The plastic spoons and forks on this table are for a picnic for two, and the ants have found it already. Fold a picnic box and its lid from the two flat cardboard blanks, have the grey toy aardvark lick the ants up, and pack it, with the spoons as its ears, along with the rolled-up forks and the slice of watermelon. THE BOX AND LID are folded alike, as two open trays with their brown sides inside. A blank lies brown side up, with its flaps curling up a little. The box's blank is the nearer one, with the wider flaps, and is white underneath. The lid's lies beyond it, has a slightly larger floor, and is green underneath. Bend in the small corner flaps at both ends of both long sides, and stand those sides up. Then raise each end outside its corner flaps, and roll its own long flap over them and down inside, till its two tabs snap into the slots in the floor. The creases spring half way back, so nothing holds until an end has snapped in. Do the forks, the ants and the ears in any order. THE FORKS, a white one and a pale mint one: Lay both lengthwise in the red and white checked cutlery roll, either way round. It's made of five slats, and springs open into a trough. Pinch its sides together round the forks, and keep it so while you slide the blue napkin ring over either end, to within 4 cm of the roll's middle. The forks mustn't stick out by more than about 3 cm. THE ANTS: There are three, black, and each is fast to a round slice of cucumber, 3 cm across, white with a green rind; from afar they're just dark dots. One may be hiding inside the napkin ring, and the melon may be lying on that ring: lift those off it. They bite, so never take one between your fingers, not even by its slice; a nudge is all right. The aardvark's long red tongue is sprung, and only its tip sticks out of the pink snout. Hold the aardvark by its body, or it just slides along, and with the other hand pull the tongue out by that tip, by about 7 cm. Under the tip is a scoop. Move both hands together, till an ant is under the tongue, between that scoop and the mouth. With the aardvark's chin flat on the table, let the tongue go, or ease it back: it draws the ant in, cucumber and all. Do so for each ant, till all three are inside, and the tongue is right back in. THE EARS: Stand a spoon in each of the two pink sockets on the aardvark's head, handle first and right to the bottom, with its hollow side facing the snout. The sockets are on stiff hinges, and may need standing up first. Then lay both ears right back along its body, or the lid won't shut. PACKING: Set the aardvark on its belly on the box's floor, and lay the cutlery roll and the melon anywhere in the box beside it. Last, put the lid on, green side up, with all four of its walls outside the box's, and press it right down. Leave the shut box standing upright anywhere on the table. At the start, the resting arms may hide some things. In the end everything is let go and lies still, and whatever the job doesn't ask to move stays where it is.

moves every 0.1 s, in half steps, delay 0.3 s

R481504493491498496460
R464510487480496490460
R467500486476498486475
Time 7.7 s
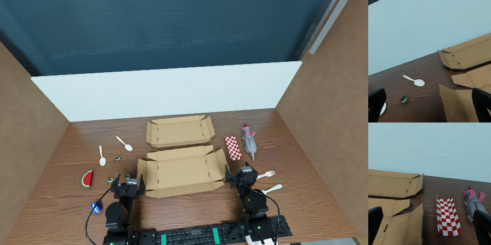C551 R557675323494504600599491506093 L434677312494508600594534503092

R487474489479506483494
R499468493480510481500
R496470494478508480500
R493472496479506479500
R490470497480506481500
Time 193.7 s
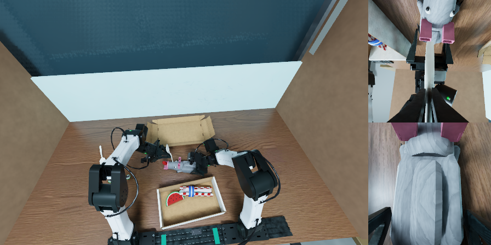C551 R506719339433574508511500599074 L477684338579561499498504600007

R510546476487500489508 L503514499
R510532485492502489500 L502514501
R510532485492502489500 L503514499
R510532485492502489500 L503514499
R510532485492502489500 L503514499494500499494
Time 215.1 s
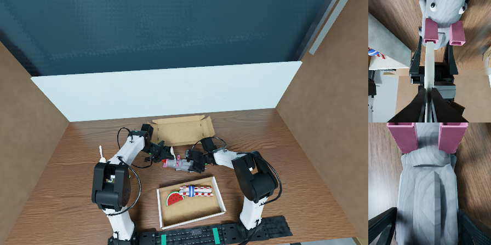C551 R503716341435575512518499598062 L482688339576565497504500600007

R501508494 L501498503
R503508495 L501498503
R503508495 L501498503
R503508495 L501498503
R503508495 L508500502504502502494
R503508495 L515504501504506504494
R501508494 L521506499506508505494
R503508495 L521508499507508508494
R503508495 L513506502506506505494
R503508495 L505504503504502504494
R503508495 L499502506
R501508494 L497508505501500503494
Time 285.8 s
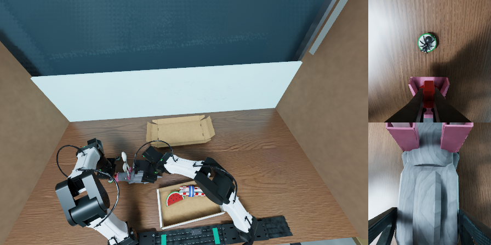C551 R439708323435576500499500600062 L396704323499600501499499600010

R495502497 L442512496
R495500497 L439514497
R495502497 L445516495
R496502500 L458516495
R494500499 L462516495
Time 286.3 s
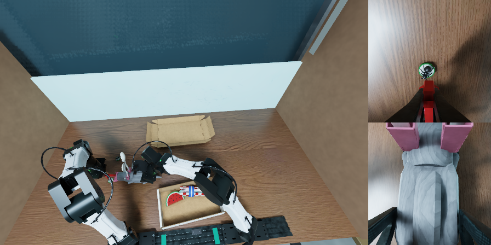C551 R438708322436577501500499600062 L386704322500600502500498600010

R496500500 L462516495
R496500500 L460516496
R496500500 L459516493496498500492
R496500500497498505490 L459516493495498502492
R496500500497496505490 L457516492495496502492
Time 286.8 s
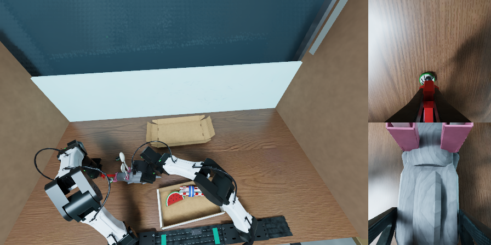C551 R438707322436577501500499600062 L382703322500600502500498600010

R497502501498496504490 L461516494495496502492
R500504500498496504490 L463518493495496502492
R499502502498494504490 L464516491495496502492
R499504502498494504490 L464516491496496503492
R501504503498494504490 L464514491496496503492
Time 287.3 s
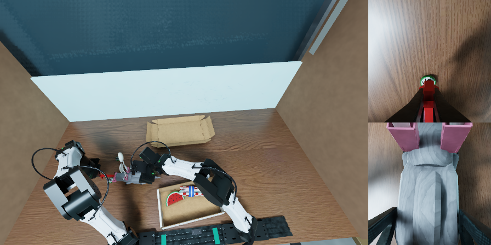C551 R437707321436577501501499600062 L380704322502600501501499600010

R501504503498494504490 L466516492496496503492
R502504501498494504490 L466516492496496503492
R502504501496494503490 L466516492494496504492
R502504501497494501490 L466516492494496504492
R494520499497494501490 L451538482493492501492
R487538496497494501490 L437560469490488497492
R488552496496496500490 L439570470489488499492
R496560500 L445568475491490505492
R504562504 L455562482491492509492
R511566501495496497490 L461564479489492508492
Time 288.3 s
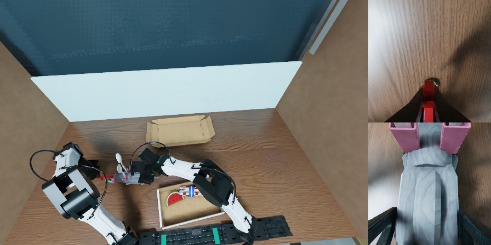C551 R435708320435576501500499600062 L378707320506600501500499600010

R515574496491496491490 L464582473487492503492
R520578492490496484490 L466594470486492497492
R518564491491496487490 L466580470487492498492
R517554493492496489490 L466564470488492501492
R517556493491498491490 L483550476488494505492
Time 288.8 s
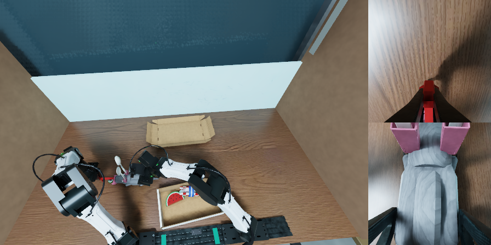C551 R434714321435576502500497600062 L377714321508600502500498600010

R517556493489498490490 L500538482491494509492
R517556493489498490490 L524538483491494509492
R518556491489498490490 L548536484488494505492
R516556490487498489490 L562536484487494503492
R516556490487498489490 L566536484487494503492
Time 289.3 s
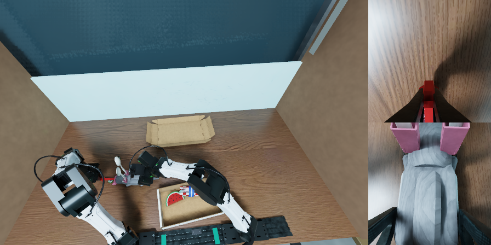C551 R434714322436577503499495600062 L378715321507600505499495600010

R516556490489498490490 L562536484488494501492
R518556491488498492490 L553536484488494501492
R518558491488498492490 L544536484488494501492
R518558491489498490490 L541536485488494501492
R518558491487498489490 L526536484488494501492
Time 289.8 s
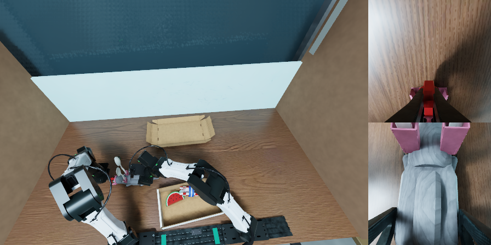C551 R434714322436577503499496600062 L390714321506600504499496600010

R516556490488498492490 L512538486488494501492
R523540494490500497490 L500516491490494506492
R530526497489500504490 L492496498493494510492
R531526495490500502490 L492496498493494510492
R528520494491500500490 L491498500496494507492
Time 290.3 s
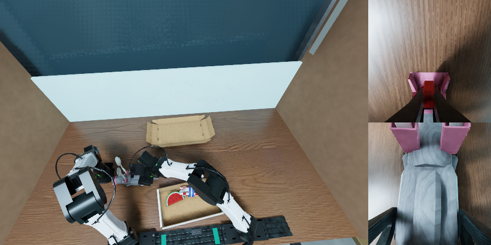C551 R434715322437577502499496600062 L396714321504600504499497600010

R519516494492498498490 L492498498497494505492
R512514493494498499490 L496500494496496504492
R509510491494496499490 L500502491496496504492
R504508491494496499490 L504504488494496504492
R504508491496496500490 L502504487494496504492
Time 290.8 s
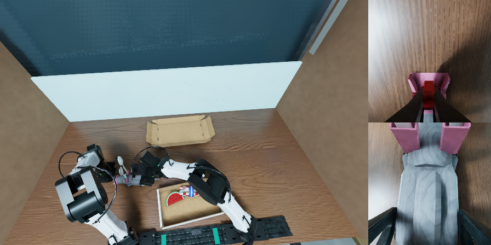C551 R435716322435576502500497600062 L397714322502600502500498600010

R504508493496496500490 L502504487494496504492
R505508494496496500490 L502504487494496504492
R506508496 L502504487494496504492
R506508496 L502504487494496504492
R504506496 L501506489496496503492
R504506496 L500506491
R504504497 L499506493
R503504499 L500506496
R503504499 L500506496
R503504499 L499506497
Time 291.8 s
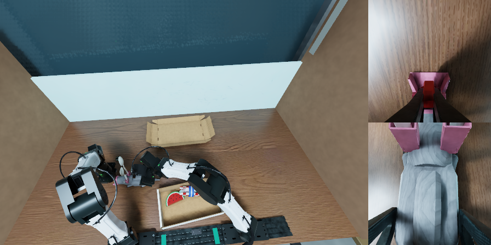C551 R435716321435576500499499600062 L397714321500600501499499600010

R503504499 L499506497
R503506499 L499508497
R502506496 L499508497
R502506496 L499506497
R502506496 L499508497
R502506496 L499508497
R502506496 L499506497
R502506496 L499506497
R502506496 L499508497
R502506496 L499508497
R502504496 L499508497
R502504496 L499506497
R501504498 L499506497
R501504498 L499506497
R501504498 L499506497
R511526492496500496490 L499506497498500499514
R520548487493500492490 L499506497498500499508
R519546489493500492490 L499504502500502509505
R520546487492500489490 L501504507500502518500
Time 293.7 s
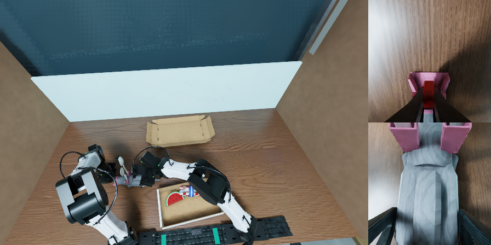C551 R435716321435576500499499600062 L397714320499600500498500600011

R520546487492500489490 L503500508501502525500
R519546489492500489490 L501496507502502528500
R520546487492500489490 L499498502502500519483
R520546487492500489490 L499500502501500507483
R520546487492500489490 L501502503500500500492
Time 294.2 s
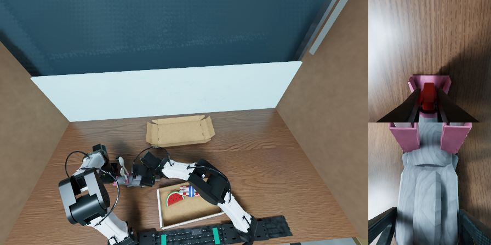C551 R435716321434575500498499600062 L397714320488599499499501600017

R519546489492500489490 L501504503500502500492
R519546489492500489490 L501504503500502500492
R519546489494500490490 L501504503
R519546489494500490490 L501504503
R510502494496500494490 L497480510502502501492
R500460500498500499490 L495458515504502502492
R500446500 L493442519
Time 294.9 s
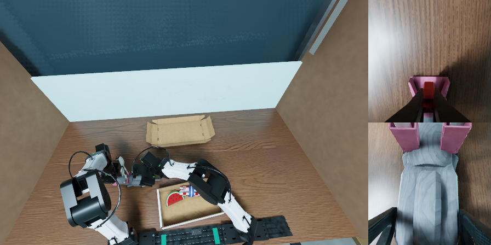C551 R435716321434575500499499600062 L397714320482598500498500600010

R496432504 L490428529510502503492
R501448538505508498490 L492434561510508503492
R508470564504512496490 L496448585508512502492
R514486580503516495490 L500466607508516502492
R516504584503516495490 L506488610504516500492
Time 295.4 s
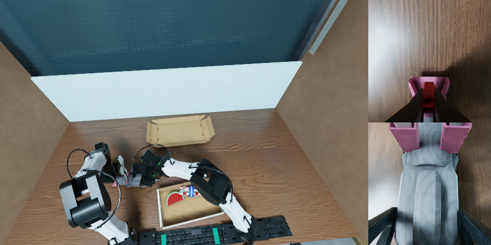C551 R436710320435576496498503600062 L397708319483598496498504600010

R512512575503514495490 L502496595503514499492
R511514572501514494490 L500498594504514500492
R507512571500514496490 L500496594504514500492
R507514571502514496490 L499496591504512502492
R506514550502510496490 L498498568504510502492
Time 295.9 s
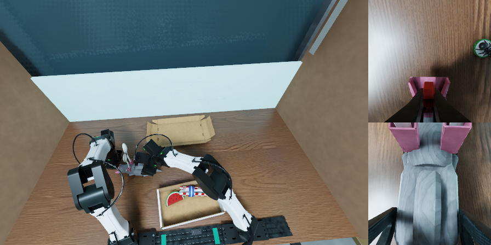C551 R439708335435576503507502600062 L400706337483599498507503600010

R505514540500508496490 L495498555504508500492
R502512537500508496490 L495498551504508502492
R503514539500508496490 L496498554504508502492
R505514536500508496490 L497500552504508502492
R504514529500508496490 L495500542504506502492
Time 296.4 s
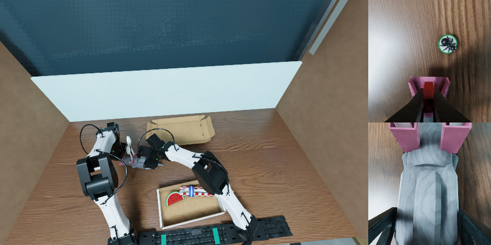C551 R440708343435576507512501599062 L401706348483599500512502599010

R502512519500506496490 L493498532504506502492
R500510513500504496490 L491496522
R497504510 L489494517
R495498506 L489490513
R493494505503504499490 L488488510
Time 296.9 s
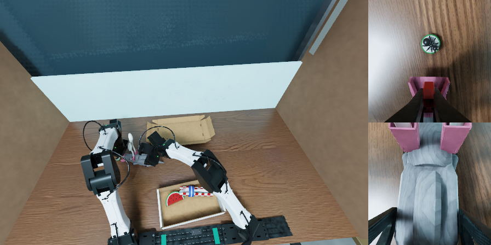C551 R440709348435576509515501599062 L402707353483599500515502599010

R490490506 L489486508
R491486505504502500490 L490484506504502502492
R490486506 L490484506
R492486507 L492484507
R492486507 L492484507
R492486507 L492486507
R492484507 L492486507
R492484507 L492484507
R492486507 L490484506
R490484506 L492484507
R490484506 L491484509
R490484506 L492486507
R490484506 L491486509
R490484506 L492484507
R490486506 L490484506
R490486506 L490484506
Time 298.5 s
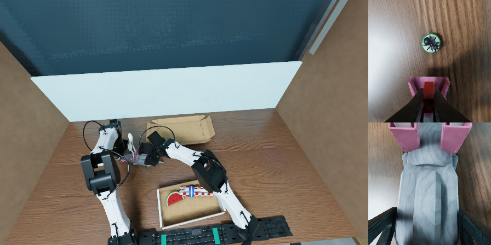C551 R441709348436576508515502599062 L403707353484599500515502599010

R488486505 L489484508
R490486506 L490484506
R488486505 L490484506
R488486505 L490484506
R490486506 L490484506
R490486506 L490484506
R488486505 L489484508
R488486505 L489484508
R490486506 L489486508
R490486506 L489484508
R488486505 L489484508
R483492503 L465494512
R477498502 L441504515502502501492
R477496502 L414502516
R484500501 L402506514
R489504499 L421510510
R491502500 L430510510
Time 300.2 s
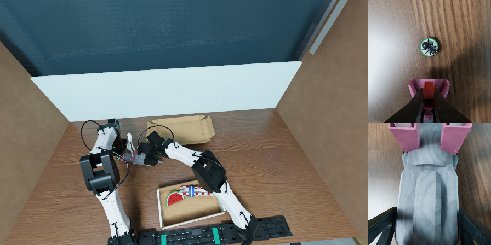C551 R439708348436576510516500599062 L399706354484599501516501599010

R493500501 L437508509502500501492
R493500501 L437508509
R493500501 L439510506
R494500504 L453510506
R494500504 L457510506
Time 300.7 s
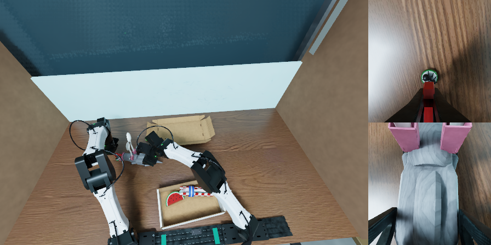C551 R438708347436576510516500599062 L387705356483599501516501599010

R496498504 L459510506
R496500503 L459510506
R496500503 L460512505
L458512504
R497500501 L458512504
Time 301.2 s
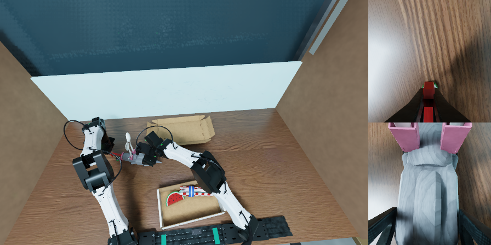C551 R438707347436576511516500599062 L383705357483599502516501599010

L461512503
L462514499
L462512499
L462512497
L462512497
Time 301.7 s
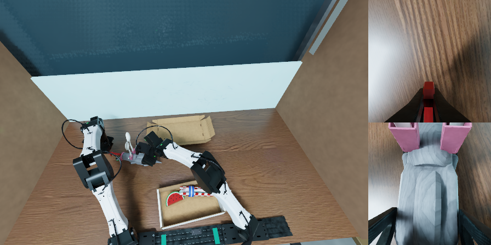C551 R437707347436576511518501598062 L381705358484599501517501598010

L462512497
L462512497
L463512497
L463512497
R492518498 L440530486500494500492
R484534496499498497490 L419546475498490499492
R486538497 L417550474498490499492
R496548498 L430558474497490501492
R506550501 L444558481498492504492
R513556502 L450560484497492505492
R516558499 L452560481495492506492
R514558498494498490490 L453574479495492502492
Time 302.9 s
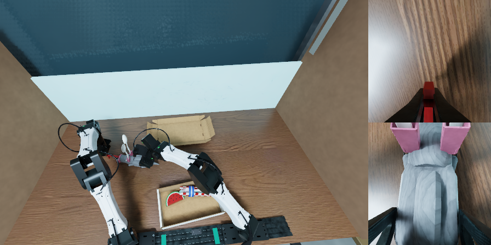C551 R433711346435575511517499599062 L377710356487599501516501599010

R515560496492498485490 L453588477493492496492
R514550498494498486490 L453578477493492496492
R515542496495500488490 L454566480491492500492
R515546496494500490490 L475550483495494502492
R516546495494500490490 L493534488497496505492
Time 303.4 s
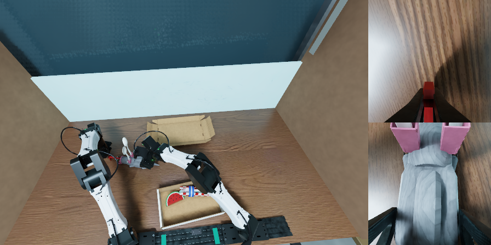C551 R433715347436576511516498599062 L376715356489599502516499599010

R516546495494500490490 L518534482497496505492
R516546495492500489490 L541534480496496503492
R516546495491502491490 L561534477493496501492
R514546494491502491490 L568532476491496500492
R515546492489502490490 L561532477491496500492
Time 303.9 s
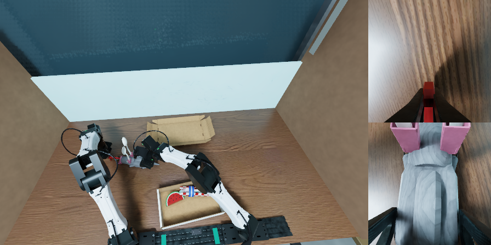C551 R433715347436576512515497599062 L378715355487599505515497599010

R515546492489502490490 L554532477492496498492
R514546494491502491490 L546532480492496498492
R514546494491502491490 L541532480492496498492
R516546495491502491490 L524532483492496498492
R516546495491502491490 L512532486492496498492
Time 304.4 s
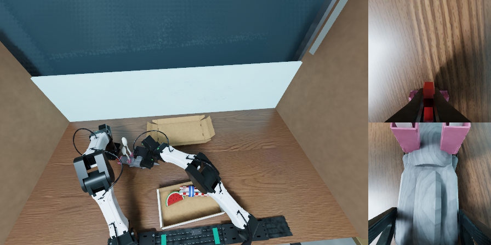C551 R433715347437576512515497599062 L391715353486599505515497599010

R521530497493504496490 L498510495496496504492
R530514499495504502490 L491490500498496508492
R530516499493504501490 L491490500498496508492
R532510498493504496490 L494492504
R523508498496504496490 L498494504
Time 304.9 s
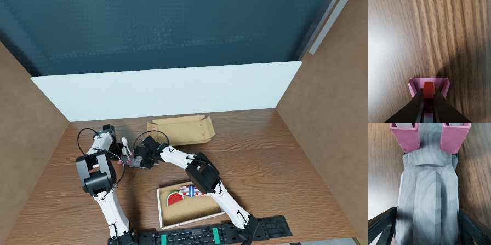C551 R433716347435575511514498599062 L394714353484599504515498599010

R519508498496504496490 L499498502499500502492
R517506497496504496490 L504500500
R513506495 L507504499497502501492
R511504496497502496490 L511506496
R509504495 L512508495
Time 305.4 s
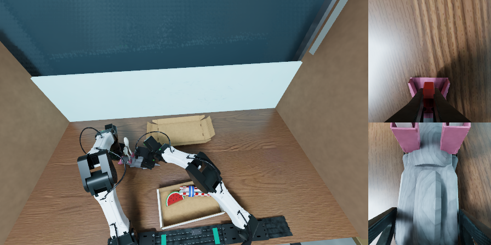C551 R434716347434575511515499599062 L395714353483599503515499599010

R509504495 L511506496
R511504496 L509506495
R510502498 L511506496
R510502498 L509506495
R510502498 L509506495
R510502498 L509506495
R510502498 L508506497
R508502497 L510506498
R508502497 L508506497
R508502497 L508506497
R508502497 L508506497
R508502497 L508506497
R508502497 L508506497
R508502497 L508506497
R508502497 L508506497
R508502497 L508506497
R508502497 L508506497
R508502497 L508506497
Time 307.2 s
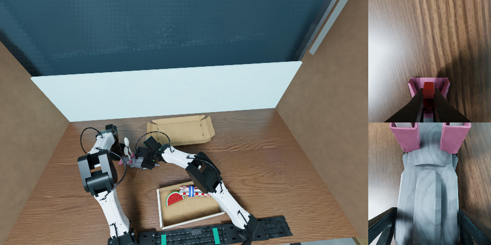C551 R434716347435575510515499599062 L396715352482598503515500599010

R506502496 L507506499
R505502498 L505506498
R504502497 L505506498
R504502497 L505506498
R504502497 L505506498
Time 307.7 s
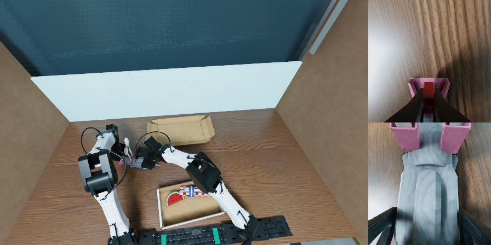C551 R434716346435575510515499599062 L396715352481598503515500599010

R505502498 L505506498
R505502498 L505506498
R504502497 L504504500
R504502497 L504506500
R504502497 L502506501
L502506501
L503506499
R504502497 L502510501496502496522
R504504497497500496490 L502516501494502495522
R504504497 L499516506496500496516
L496514509
L496512509
L496512509
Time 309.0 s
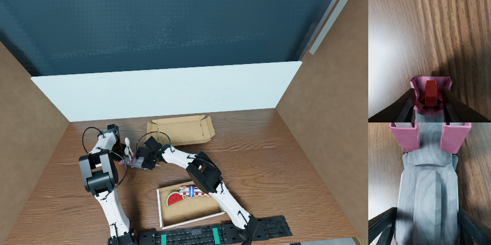C551 R435716346435576510516500599062 L397715352481598501516502599030

L486484511503500495500
L475454514506500496500
L465428521510500498500
R496502503 L463430529516500499500
R496502503 L449430526527498504500
R498502504 L442430514534498508500
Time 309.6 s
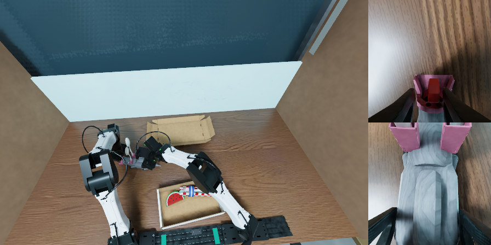C551 R435716346436576510515500599062 L398713351482598498517505598030

R498474504 L438422512538498510500
R496444503501500503490 L442420509534500508500
R493416505504500504490 L445430511532500507500
R492424507505500507490 L459454506523502503500
R492400507510500512490 L484466496513512500500
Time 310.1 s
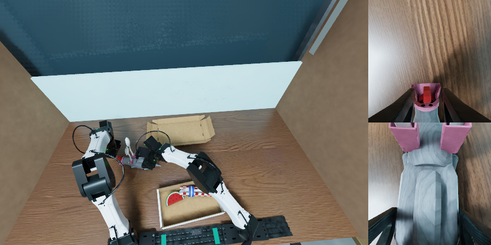C551 R436715345437578509516501599062 L391703353477597511516492598030

R490376506511498514490 L504472491509524500500
R492352503512498517490 L516470490508532502500
R504350496514496521490 L519464489510538503500
R521356486515494523490 L519464489509540504500
R537374476512494521490 L520466492509540504500
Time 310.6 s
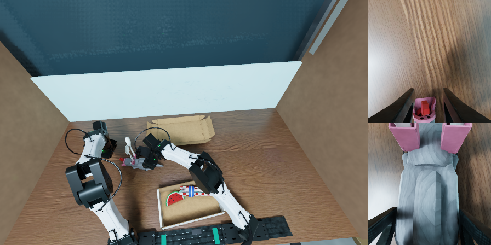C551 R440711343444583506517505598062 L389699352475595520522486597030

R545410467509488518490 L519470494507540504500
R548440457507484517490 L519470494508540502500
R551456447505480516490 L520470492510540503500
R527454460507482517490 L512472499511530501500
R523446462508480520490 L512470499510530503500
